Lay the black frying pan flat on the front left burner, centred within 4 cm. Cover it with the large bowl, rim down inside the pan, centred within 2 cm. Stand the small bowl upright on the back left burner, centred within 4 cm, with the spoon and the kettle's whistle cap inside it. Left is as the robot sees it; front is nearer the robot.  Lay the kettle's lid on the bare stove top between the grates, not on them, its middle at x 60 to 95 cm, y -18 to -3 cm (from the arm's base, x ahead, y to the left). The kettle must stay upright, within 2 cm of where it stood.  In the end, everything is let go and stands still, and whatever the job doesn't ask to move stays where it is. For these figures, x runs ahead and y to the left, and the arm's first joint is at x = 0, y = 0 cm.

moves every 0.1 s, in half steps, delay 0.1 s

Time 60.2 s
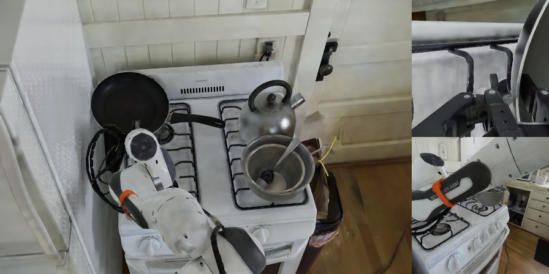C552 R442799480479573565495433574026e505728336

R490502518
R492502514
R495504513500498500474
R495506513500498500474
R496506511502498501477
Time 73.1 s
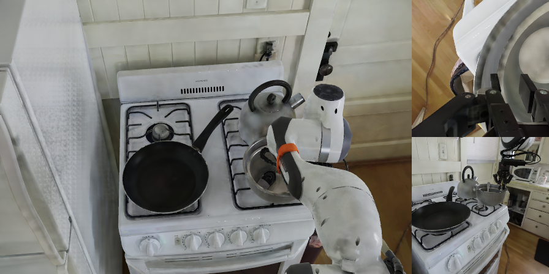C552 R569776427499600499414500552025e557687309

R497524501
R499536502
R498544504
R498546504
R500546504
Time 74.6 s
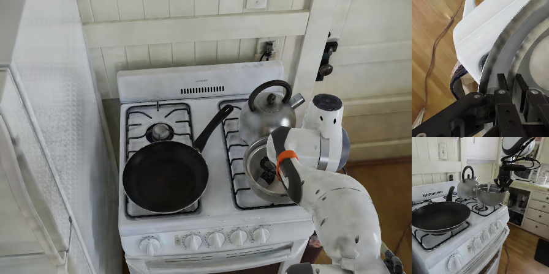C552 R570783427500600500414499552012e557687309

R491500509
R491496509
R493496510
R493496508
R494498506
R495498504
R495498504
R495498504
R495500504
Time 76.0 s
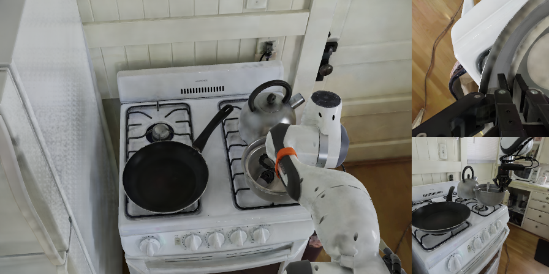C552 R569782428500600499414500551011e557688311

hold
hold
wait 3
R496502498500502500514
R494504499
R494510499
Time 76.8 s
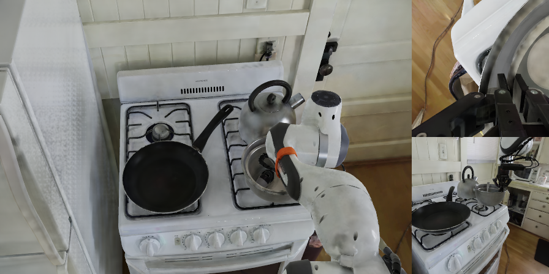C552 R569783428499600499414500552019e557688311

R498512499502500501495
R502508501502500501489
R502508501502500501492
R503506499
R503506499
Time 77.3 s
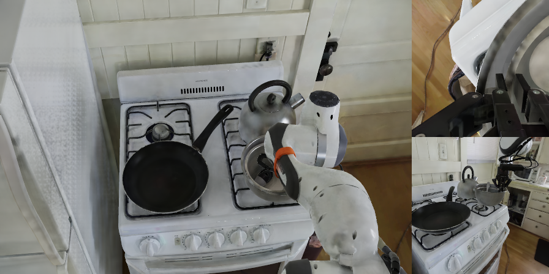C552 R568783428499600499414500552014e557688312

R503506499502500501486
R503506499502500501486
R503506499502500501488
R505506496502500501488
R505506496502500501489
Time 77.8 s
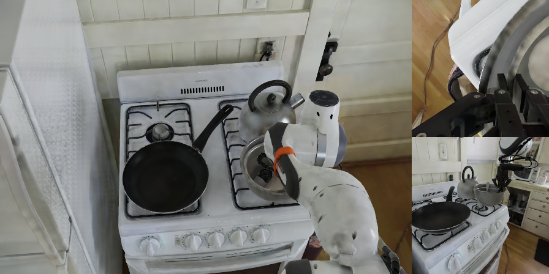C552 R568783428499600499414500552011e557688312

R505506496
R505506496
R505506496
R505506496
R505506496
R505506496
R507496495
R508488493
R508470493505500507490
R508452493508500511490
R511436492514500521490
R514422492520498527490
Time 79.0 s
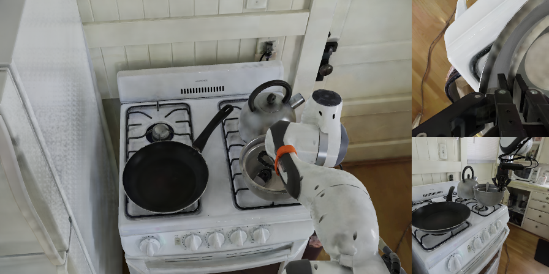C552 R567781428494600500416495553011e557688310

R518410492526496532490
R522404489529496534490
R521412486528496529490
R519424483525496525490
R515444481519496515490
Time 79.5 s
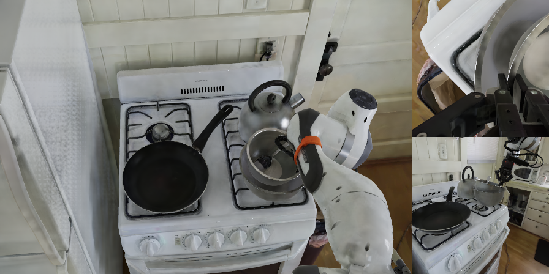C552 R567771430473596512420471552011e559687306

R512458482514496508490
R512468482510496503490
R511472483509496500490
R513472484509498500490
R513470484509498500490
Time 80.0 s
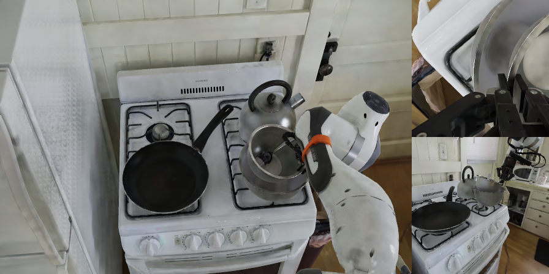C552 R567769429470594514420467551011e559686304

R513472484509498500490
R511480488507500499490
R507490492
hold
R499506506
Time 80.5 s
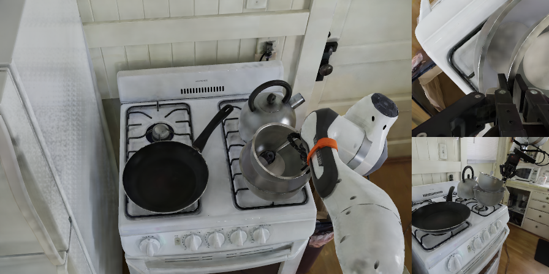C552 R569765426470594517420465549011e559685300

R499508511
R500506512
R500504512
R499502511
R497502510
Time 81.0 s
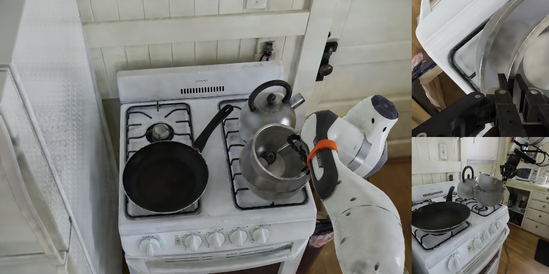C552 R569765427470594517420465549010e559685299

R498502508
R499500506
R500498504
R500496504
R500494504
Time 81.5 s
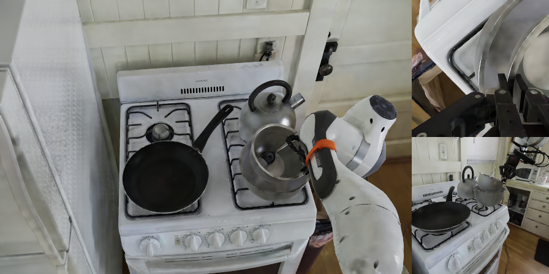C552 R569766427470594517420465549010e559685300

R501496503
hold
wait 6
R499482497
R499466497
R499436497
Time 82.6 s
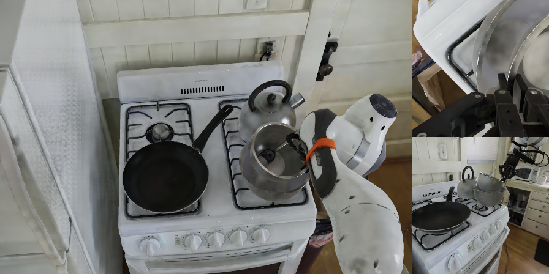C552 R569764428470594518420465548010e559685300

R500412496
R489394499
R480386503498506499490
R447406517497514496490
R417428532497520496490
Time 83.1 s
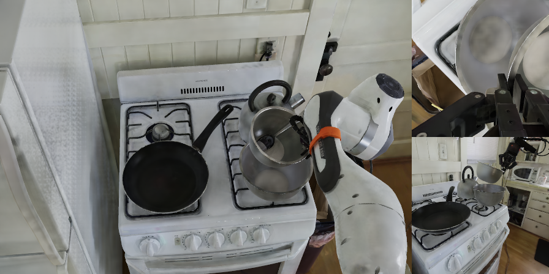C552 R565747431468593519421463549010e558685300

R390454543497524494490
R381472551495524493490
R381486563496526491490
R387492573500528491490
R391504579500530491490
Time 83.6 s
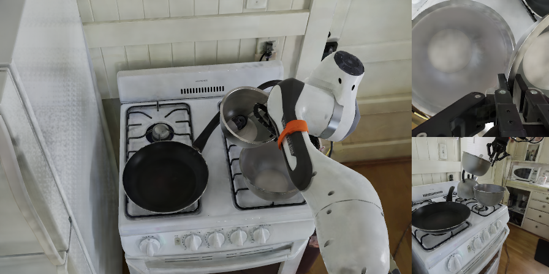C552 R540739438471593521428464560010e555686304

R391512582502530492490
R391522582502530492490
R391530584505530491490
R391538582505530491490
R391544582504528493490
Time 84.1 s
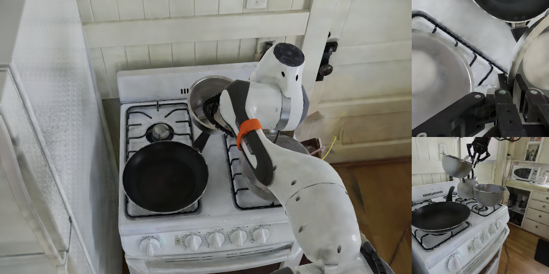C552 R517744450477594524439467571010e550690314

R390548581504528493490
R391550584506528494490
R390550586507528492490
R388548585508526493490
R387546586508526493490
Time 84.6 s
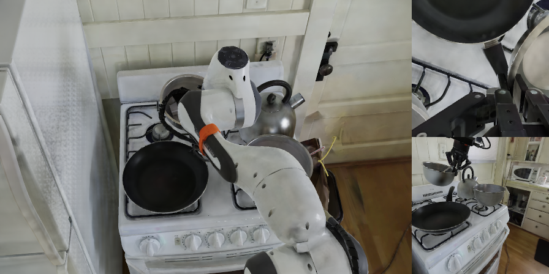C552 R494755460483595526450469581010e541698327

R388546589507526495490
R398546588507524495490
R408550584508522493490
R436558572507518492490
R457564563507514492490
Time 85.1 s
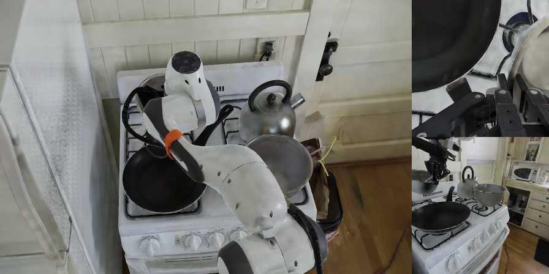C552 R474766471487595529460468586010e531712340

R479554550506510494490
R496542541506506494490
R506516531506504494490
R507498524507504495490
R508486518507504495490
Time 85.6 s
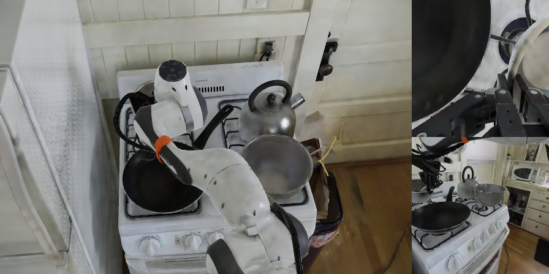C552 R470776475488595529462469587010e526722346

R508484515507504495490
R507486513506504494490
R508490511506502494490
R507494508506502494490
R504498505
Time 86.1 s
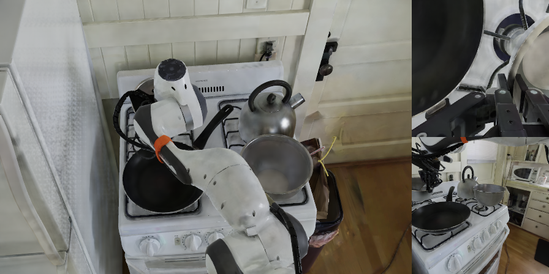C552 R471774477490594531463467587010e526722346

hold
hold
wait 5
R496512503497500501490
R493522505
R488534505493500501490
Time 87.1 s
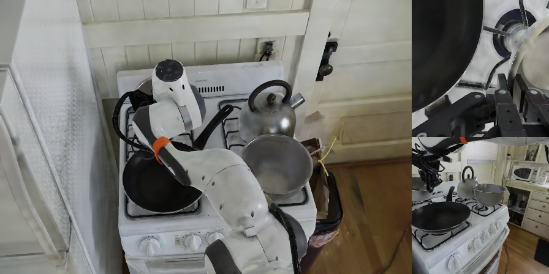C552 R471775477492594532463467587010e525724347

R485542506492500502490
R486542504492500502490
R488538500492500502490
R490530497494500503490
R492522493494500503490
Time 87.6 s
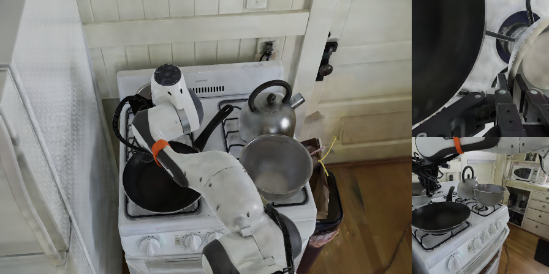C552 R470783479493595530463469588010e524729349

R493512492495500504490
R493502492
R493498492
R493498492
R493498492495498504514
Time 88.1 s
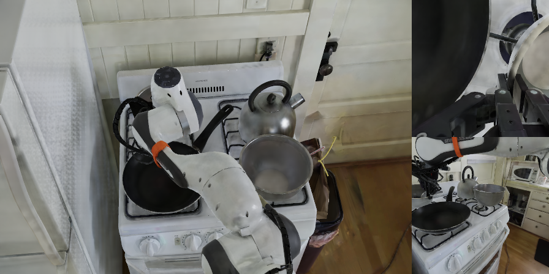C552 R470785479493595529463470588010e524730350

R493498492
R493498492
R494504490496498503496
R497510489495498502490
R500510491496498500493
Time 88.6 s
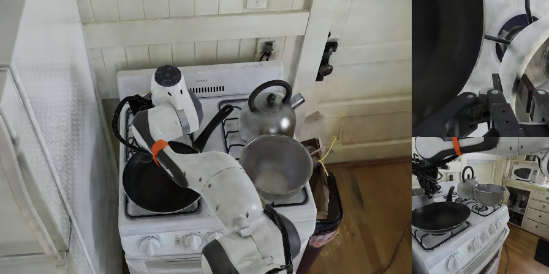C552 R469783479491595530464469588015e524730350

R502510492
R504510493
R503508495
R504508497
R504504497
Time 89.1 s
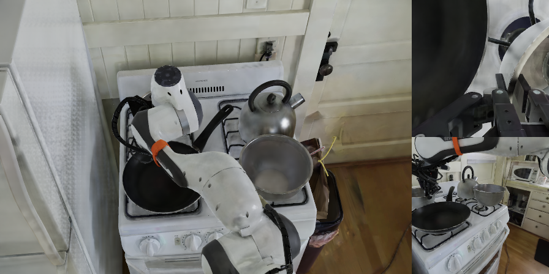C552 R469784478491595528463470588015e524730350

hold
hold
R500496504502500501500
R498492508504500502500
R495490513507500504500
R493486517509500505500
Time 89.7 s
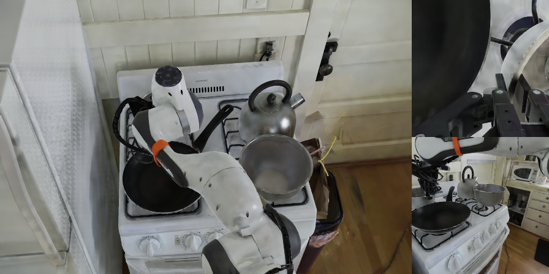C552 R469785478491596528463471588015e524730350

R490484522511500504500
R488482523513500505500
R488484523511500504500
R489486521511500504500
R489486519510500503500
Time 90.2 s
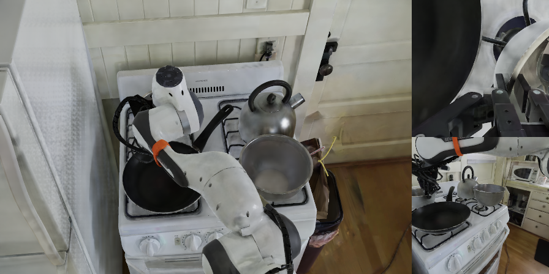C552 R468783480490595531463468587015e524730350

R490488518510500503500
R491488516510500503517
R491488516510500503517
R492490514508500502514
R495492509
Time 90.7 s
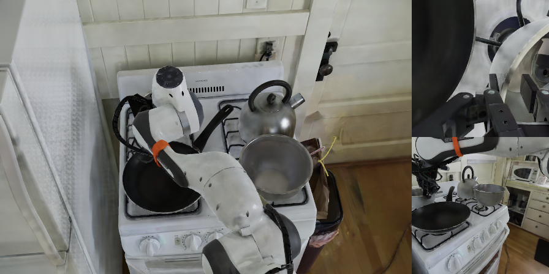C552 R467783482488594533463465586032e524730350

R498494504
R499496502
hold
hold
hold
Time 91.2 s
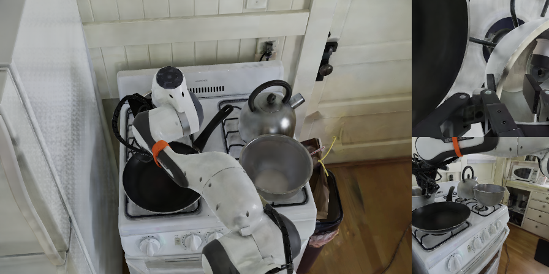C552 R467782482488593535463463586032e524730350

hold
R504498500
R504498500
R504498500
R504498500
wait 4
R503498495
R502496492
R506486485
R507478479
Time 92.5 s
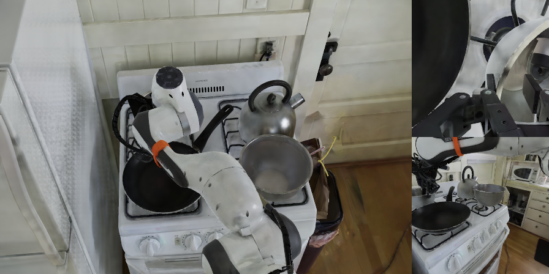C552 R467781482488593535463463586032e525727348

R511456472
R515436465
R523440458503500504500
R533452452504498505500
R544474444507496508500
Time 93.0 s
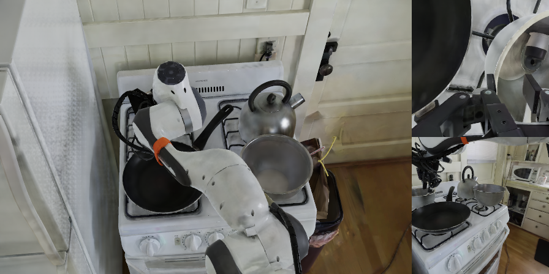C552 R470771478487592537464461585032e528717343

R554490438509494509500
R564498428509492512500
R567498418510490515500
R574494406512488516500
R576490398515486518500
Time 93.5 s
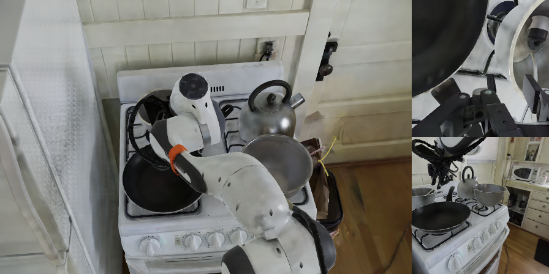C552 R481768470481587545464452580032e536701329

R585486387519486519500
R591484379521484520500
R597482377523484520500
R597480380524486518500
R592480386524486515500
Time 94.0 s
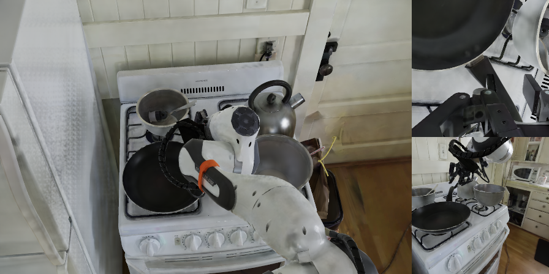C552 R499765454466577554466437570032e546688310

R584480396525488513500
R582476399525486513500
R582474404526486514500
R593470400530486516500
R597466393531482519500
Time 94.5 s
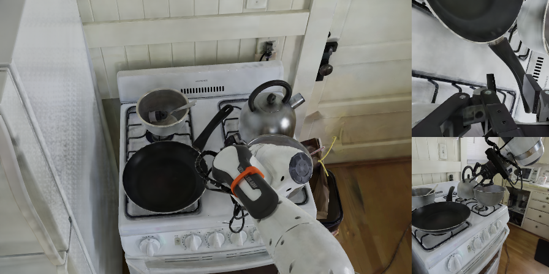C552 R518763436456565562470424558032e553683288

R598460387531480522500
R597454384535478524500
R598454387537478525495
R602456392538480526495
R614470412540480526500
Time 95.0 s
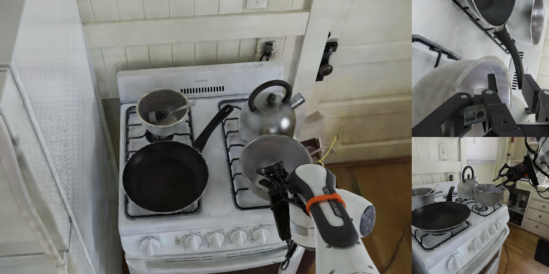C552 R541760415442547567476412541027e561684268

R624480431544480528500
R633502465542482527500
R639522496539484524500
R630540530532486517500
R619556558527486510500
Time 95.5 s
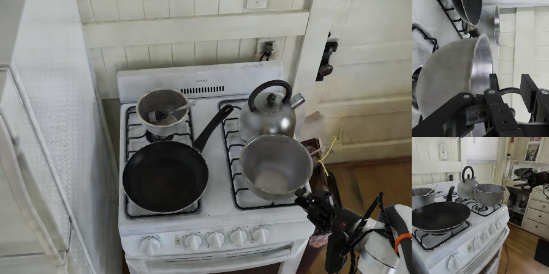C552 R564761402429515568494401515027e568686267

R603560579520488504500
R587566591516488500500
R563560585510488494500
R545550572507490492500
R531532556504492493500
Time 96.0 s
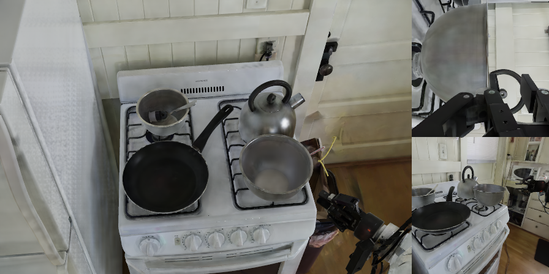C552 R577770409426505567499400506027e569685295

R523512542505494496500
R519498531506496497500
R518492526506496497500
R517490523506498497500
R515492522506498497500
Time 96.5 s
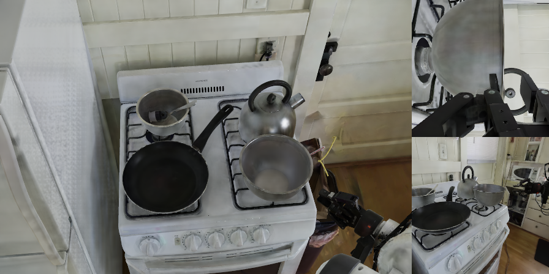C552 R579772412425505565498400505027e568687305

R512496520
R508502515
R503504511
R500504504
hold
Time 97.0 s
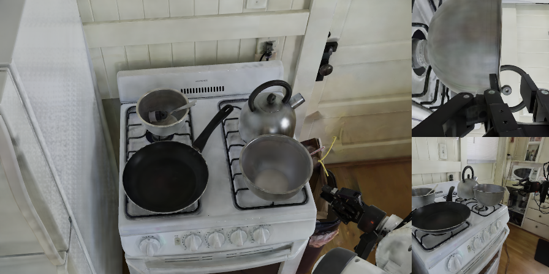C552 R580772415424505565497400503027e568688308

R496498498
R499494497
R499494497
R499494497
R496494498
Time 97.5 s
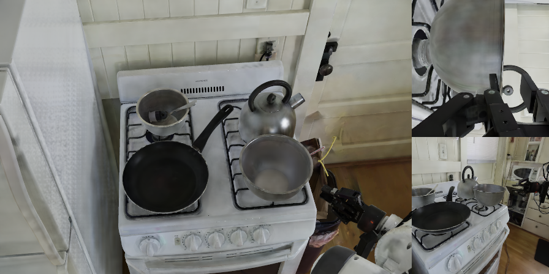C552 R580772415424505565497400503027e568688309

R496494498
R496494498
R499496497
R499498497
hold
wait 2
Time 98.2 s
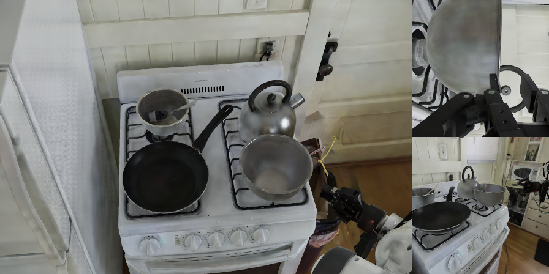C552 R580771415424504565497400503027e568688308

hold
hold
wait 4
R490504510
R478506520
R464508533
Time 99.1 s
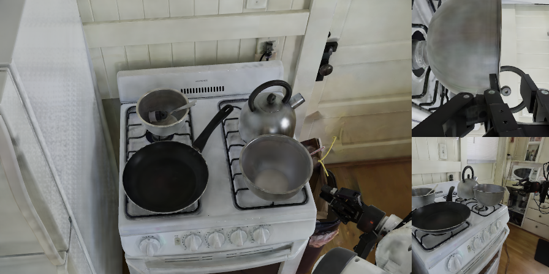C552 R579771415424504565497400503027e568688308

R453510540
R453510540
R457510538
R467508532
R473508529
